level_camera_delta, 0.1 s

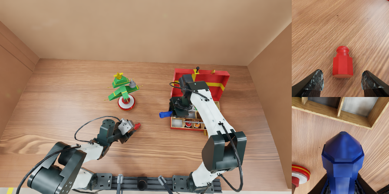R 130 727 270, -35 94 -7, 21 0 -98, 27. L -83 820 215, 67 58 46, 57 0 -82, 39. Camera 862, 0 89 45, 100 1 0

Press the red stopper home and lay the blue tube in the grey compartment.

R500501500500500499473 L500500500500500500501
